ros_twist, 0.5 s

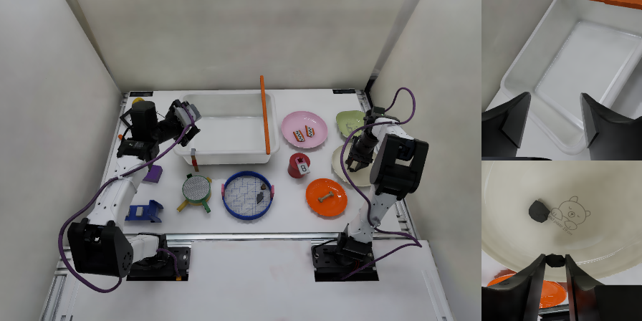R 326 -402 44, 8 -4 -100, -39 -92 0, 22. L 362 183 276, 68 -67 -31, -73 -55 -41, 57. Camera -201 36 959, 52 0 -85, -1 -100 0

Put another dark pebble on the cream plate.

right_twist: {linear: {x: 0.002, y: 0.000, z: -0.029}, angular: {x: 0.00, y: -0.01, z: 0.00}}
right_gripper: {position: 0.000}
left_twist: {linear: {x: 0.000, y: 0.000, z: 0.000}, angular: {x: 0.00, y: 0.00, z: 0.00}}
left_gripper: {position: 0.057}
